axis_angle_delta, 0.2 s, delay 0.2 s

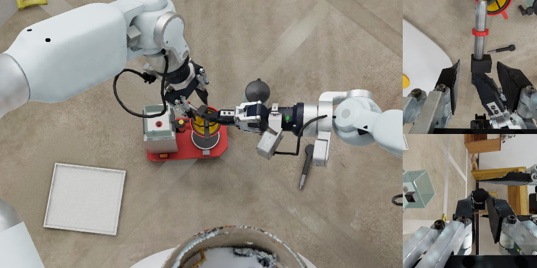R 414 -29 358, 19 96 -18, 15 15 98, 14. L 430 -9 365, -26 -26 -93, 74 -68 -2, 39. Camera 102 24 1435, 25 -3 -97, -11 -99 0

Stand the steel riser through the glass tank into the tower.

right position: 0.6 1.4 -0.4; rotation: -0.35 0.92 -0.17 11.2; gripper: 0.0
left position: 2.2 3.5 3.6; rotation: -0.69 0.13 0.71 6.0; gripper: 7.0
